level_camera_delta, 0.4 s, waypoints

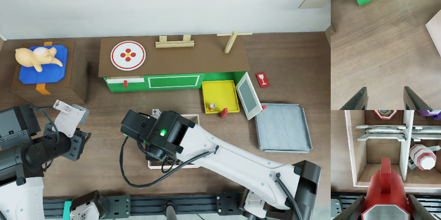R 1 601 93, 0 100 3, 100 0 5, 38. L -238 561 137, 19 87 46, 93 0 -37, 34. Camera 791, 0 94 35, 100 0 0

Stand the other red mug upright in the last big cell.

R495516498499502502495 L501500500500499501501
